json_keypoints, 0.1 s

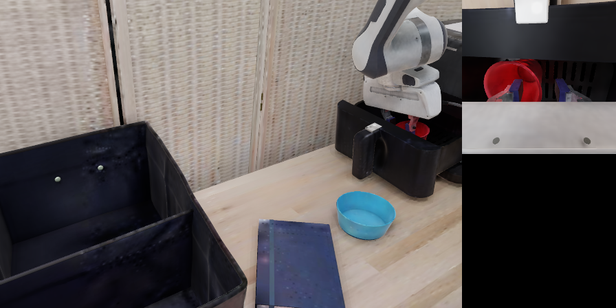R 450 -333 110, -20 -14 -97, 98 -8 -19, 45. Camera -88 508 551, 73 -47 -50, -54 -84 2
{"arm": {"points": [474.5, -316.0, 226.5, 418.4, -330.4, 116.5, 481.9, -335.6, 104.0]}}

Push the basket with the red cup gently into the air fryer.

{"arm": {"points": [476.1, -314.3, 238.5, 418.5, -328.0, 129.0, 483.1, -333.7, 115.7]}}
